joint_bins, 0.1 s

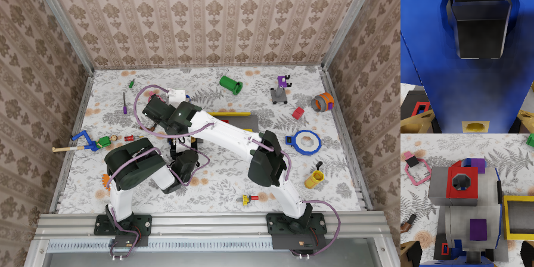R joints 61 126 124 -60 39 50, 345 95 197, 72 0 -70, 1 -100 0, 76. L joints -52 112 27 62 -52 -18, 322 91 47, 97 1 -26, 1 -100 -1, 48. Camera -158 1 948, 49 3 -87, 0 -100 -3

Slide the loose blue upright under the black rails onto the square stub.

126 129 127 131 128 127 210 128 129 127 130 128 129 8
